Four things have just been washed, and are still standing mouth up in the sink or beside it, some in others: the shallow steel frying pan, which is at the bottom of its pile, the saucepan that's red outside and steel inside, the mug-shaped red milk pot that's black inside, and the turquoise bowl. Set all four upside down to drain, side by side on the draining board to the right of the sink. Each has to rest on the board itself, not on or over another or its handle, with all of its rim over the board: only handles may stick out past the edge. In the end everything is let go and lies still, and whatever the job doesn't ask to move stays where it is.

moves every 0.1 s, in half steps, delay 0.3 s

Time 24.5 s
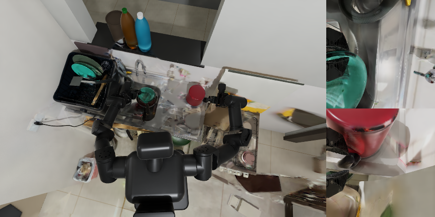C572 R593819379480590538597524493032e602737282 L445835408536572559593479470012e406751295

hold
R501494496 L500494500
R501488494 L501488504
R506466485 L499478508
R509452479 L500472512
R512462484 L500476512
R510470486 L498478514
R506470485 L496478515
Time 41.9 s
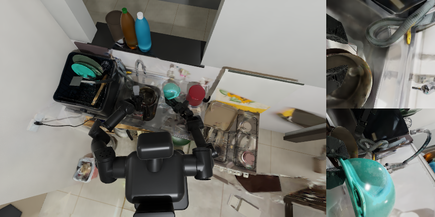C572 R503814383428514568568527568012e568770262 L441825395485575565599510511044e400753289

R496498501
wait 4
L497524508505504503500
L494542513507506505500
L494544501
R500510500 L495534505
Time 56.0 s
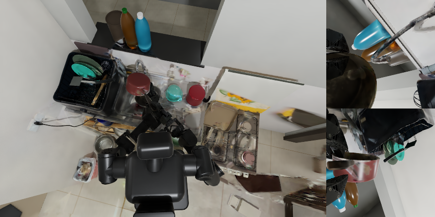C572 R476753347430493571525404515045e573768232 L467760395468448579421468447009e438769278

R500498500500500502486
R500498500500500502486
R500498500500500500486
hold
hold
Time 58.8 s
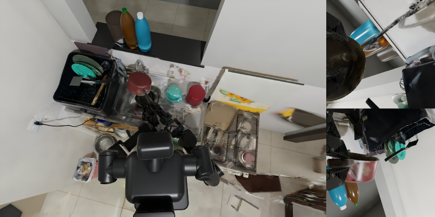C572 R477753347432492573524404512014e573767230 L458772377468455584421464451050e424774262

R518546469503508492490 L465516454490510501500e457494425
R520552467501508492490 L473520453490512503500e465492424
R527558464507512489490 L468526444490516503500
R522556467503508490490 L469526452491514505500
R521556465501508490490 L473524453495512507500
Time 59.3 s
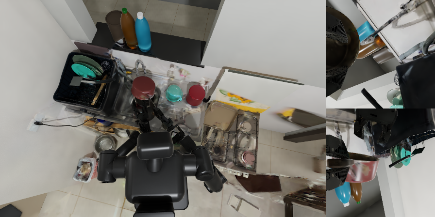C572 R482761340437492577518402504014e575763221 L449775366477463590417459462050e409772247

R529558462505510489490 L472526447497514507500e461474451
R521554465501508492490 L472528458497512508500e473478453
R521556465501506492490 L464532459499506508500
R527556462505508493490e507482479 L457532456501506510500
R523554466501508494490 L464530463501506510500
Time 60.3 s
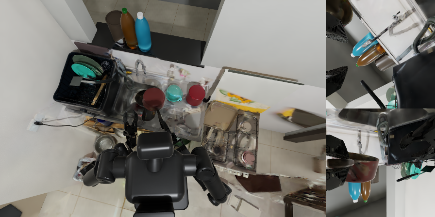C572 R495783324447491584503400491014e577754207 L436786346498464593417448478050e391763231

R525550466501504494490 Le508502489
R525548466501506494490
R531552461503506493490
R525548466501504496490
R527548466501506494490
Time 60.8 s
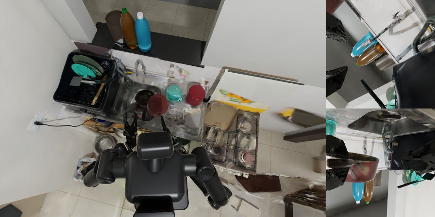C572 R501794315451490586499401488014e576752203 L436786346497464593418448478050e392763230

R531550461503506493490
R525546464499504494490
R524548468499504496490
R524548468503504495490
R520550473501504494490
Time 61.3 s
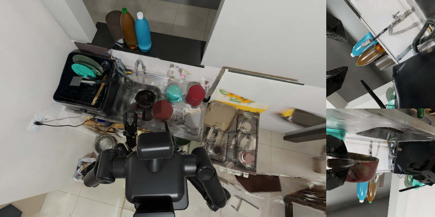C572 R508805307454489588495401485014e573751201 L436786346497464593418448478050e392763230

R512528486
R505526493
R504528497
R504532497e499516518
R502524498e503514518
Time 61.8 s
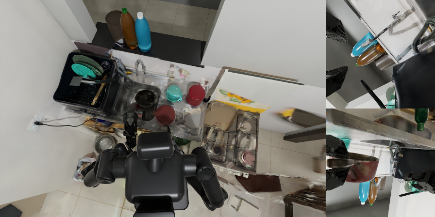C572 R512814301455489589492402484014e570753202 L436786346497464593418448478050e392763230

R497520496
R499516496
R499514496
R499514496
R499514496
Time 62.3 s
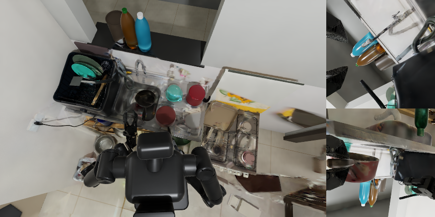C572 R513820301456489589492402484014e570756205 L436786346497464593418448478050e392763230

R499514496
R497510496
R497506496e505504509
R497504496e507504509 Le505502491
R497504496 Le505502491
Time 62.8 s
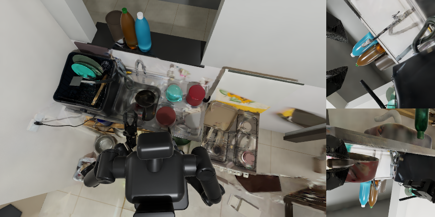C572 R513822300456489589492402483014e569758206 L436786346497464593418448478050e392763230

R499504496
R501504496
R501502496
hold
hold
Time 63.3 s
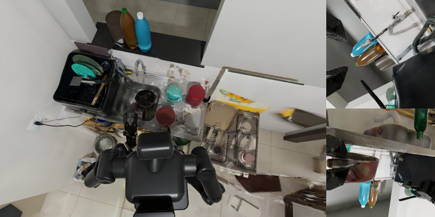C572 R513823300456489589492402484014e569758207 L436786346497464593418448478050e393763229

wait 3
R503512495499502494490 L502504500498506516495
R507524489498500488490 L502510502494510531495
R503526492497500492490 L496512503495512537500
R500522498 L500510500497512537500
R499512504 L498512502495512537500
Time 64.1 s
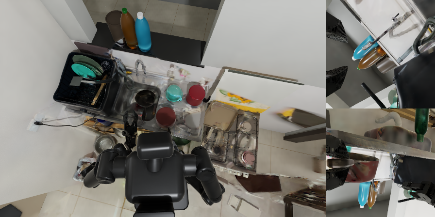C572 R513825299456490589489402484014e569758207 L436787347503466594421441481048e391762229

R499508506 L498510502495512537500
R499502504500500502536 L498510502497510537500e471472498
R498500502500500502536 L498512502495510537500e475474497
R498502502500502500530e508504511 L496514503495510537500
R500504500498502500513e510504511 L496512503495512537500
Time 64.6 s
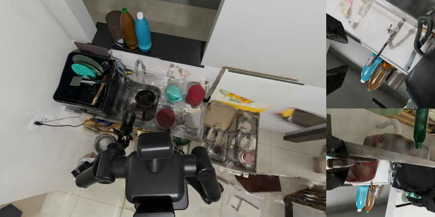C572 R514829298455492589486402484017e568759208 L437791347524474594444417491046e381754231

R499508494 L499514504495512537500
R505508491 L499512506495510537500
R526508472 L497512507495508533500
R548510457 L499510506496510529500
R550514456 L499508504497508523500
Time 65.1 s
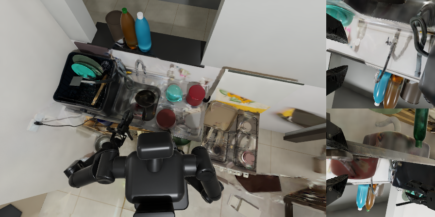C572 R513828298455491589487402484049e569759209 L436795348539490591475403500046e375747232

R553512462 L497506508497506523500
R559508461 L499510508495506525500
R559510463 L499506508497506523500e490488503
R533510479 L501510510494508529500
R513506494 L498516514493510535500
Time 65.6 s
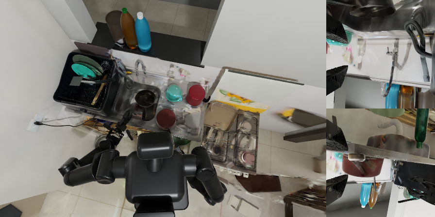C572 R524829289455490589488402483050e572757207 L436799349546506589501400506046e370741235

R504502499 L499512520493510535500
R504502499 L499514522493508535500
R504504499 L502514526493508535500
R504504501 L500514528493508535500
L501512532493506535500
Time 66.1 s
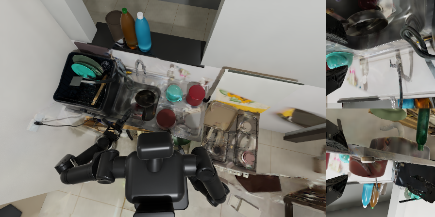C572 R529830286455491589487402484050e575755207 L435805353548526584531406512046e367737238

L501512534491506536500
L507512537491506534500
L506510542491504534500e519532532
L505512546489502534500
L503510552489502534500
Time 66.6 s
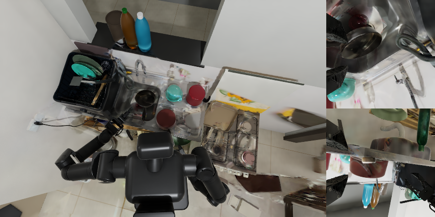C572 R529830286456492589487402484050e575755207 L434811359539550577562423518046e367738245

L506508556489502534500
L508508555489500534500
L510508557486500532500
L510510557484502531500
L507510562486502532500
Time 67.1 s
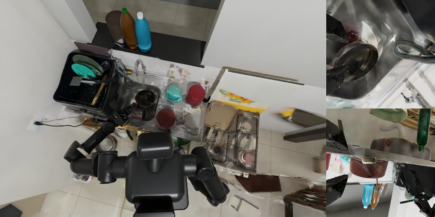C572 R529830286456492589487402484050e575755207 L434818369520570568584452526046e374747257

L507512564486500532500
L508522553488500526500
L504526544490500518500
L500528530492500513500e548508542
L501514518495500509500e529506522
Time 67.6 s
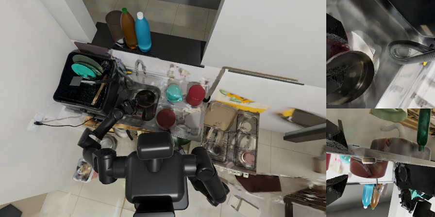C572 R529830286456492589487402484050e575755207 L435823382497583556594483531046e388753276

L501512510
L497516508
L501520504
L501516504
L501512504
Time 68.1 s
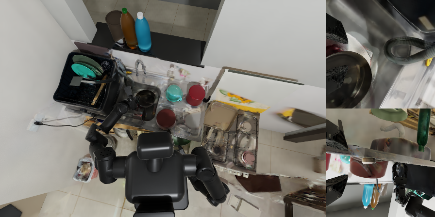C572 R529830286456492589487402484050e575755207 L435829387489585552595492532046e397754285

L501510504
L501508504
L501508504
L501508504
L500506502
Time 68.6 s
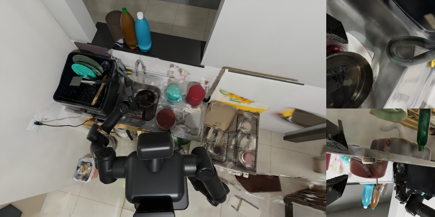C572 R529830286456492589487402484050e575755207 L435833388489585552595493532046e398755285

hold
hold
hold
hold
hold
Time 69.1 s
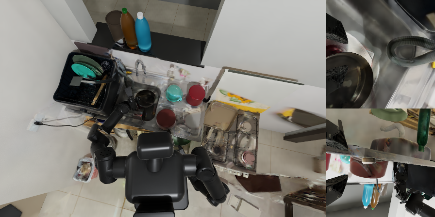C572 R529830286456492589487402484050e575755207 L434835388489585552595492532045e399755285

hold
L501520506499500496500
L499540510499498494500
L495550509497496494500
L497548510497498494500
L497528507
L496524503
L501526504
L500528502
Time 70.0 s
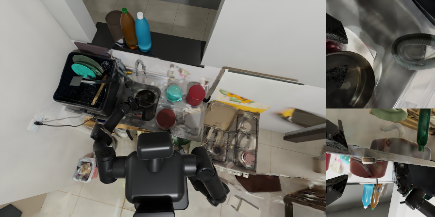C572 R529830286456492589487402484050e575755207 L434844390493586551594488533045e403756287

L500522502
L498514502
L498512502
L500510502
L500510502
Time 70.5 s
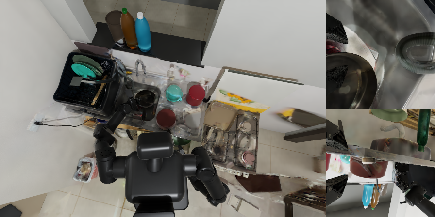C572 R529830286456492589487402484050e575755207 L434850391493586551594488533045e406756289

L500510502
L500508502
L500508500
L500508500
L500504500500500500460
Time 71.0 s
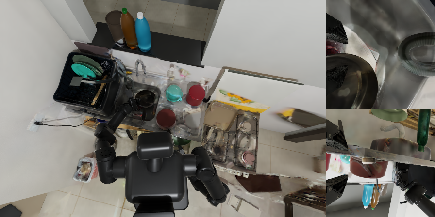C572 R529830286456492589487402484050e575755207 L434853392493586551594488533045e408757290

L500500502500500500460
L500500502500500500465
L498500500500500500484
L495506493498500500489
L495506493498500500489
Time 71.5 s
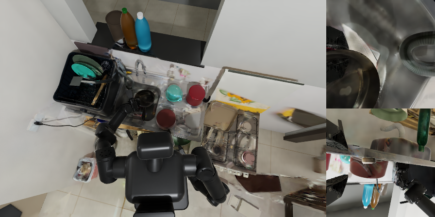C572 R529830286456492589487402484050e575755207 L434854392494586551594487533014e409757290

L495506493498500500489
L495506495
L497504494
L497504494
L495504497
L497504496
L497504496
L498502498
L498502498
L497488496
L498472498
L500458502
L513446508
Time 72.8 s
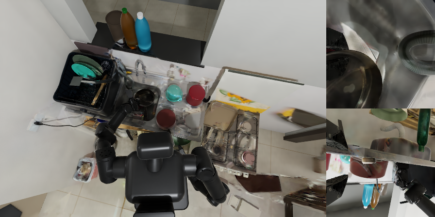C572 R529830286456492589487402484050e575755207 L434853392494586551594488533011e408757290

L512432512504500497490
L508418517506500497491
L517410520508500489491
L518412516511500480491
L522418511514502470491
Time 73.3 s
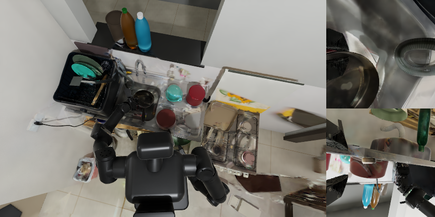C572 R529830286456492589487402484050e575755207 L432844389492587548594491533010e402755287

L523424507517502463491e461504455
L523432505517500461491e469508452
L525440503517500461491
R491482505502496502500 L523444503517500461491
R481464509503492506500 L521446505517500461491
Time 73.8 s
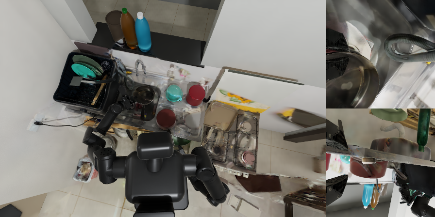C572 R529830286456492589487402484050e575755207 L437828389511583555590468531010e392754280

R475456510503492508500 L519446503517500461491
R475458510501492508500 L519446503517500461491
R475458510501492508500 L521444503517500461491
R475456510503490508500 L521444503517500461491
R473458508503490510500 L518442501517500463491
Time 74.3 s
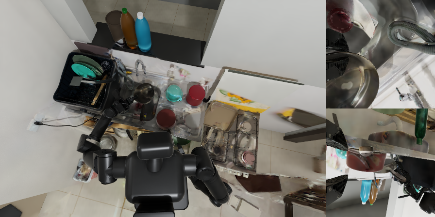C572 R526824288452489587491402482050e579753207 L442818387538567563573436524010e386755270

R473458510501490510500 L514444502517500463491
R471458510501490510500 L516444502517500461491e509514479
R473458510503490510500 L516444502517500461491e514518482
R471460510503492510500 L518442501516498459491
R471460510503490510500 L516440502515498462491
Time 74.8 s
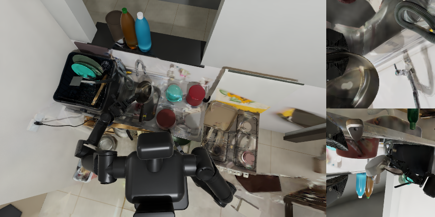C572 R520813291447483583500402480050e584750207 L447808384558543569548413514010e384756262

R469458510503490510500 L516440500517500461491
R471458512503490510500 L516438502517500461491
R469458510504490512500 L514440502517500461491
R469460510504490512500 L516436500517500461491
R469460510504490512500 L514436500517500461491
